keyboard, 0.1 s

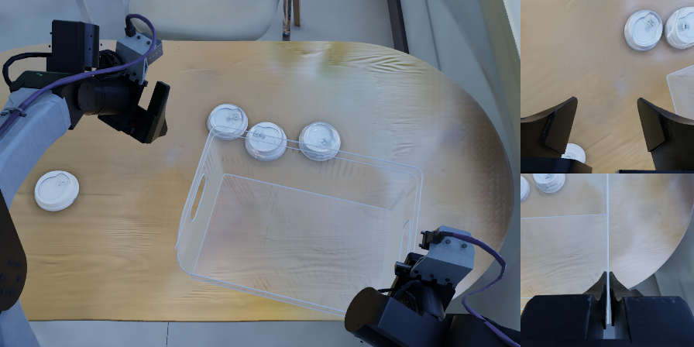R 213 732 185, 16 56 82, 97 8 -24, 2. L -207 739 472, 41 76 50, 81 -7 -58, 87. Camera 848, 0 90 44, 100 0 0

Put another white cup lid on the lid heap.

R> x2 L> a11 s5 q2
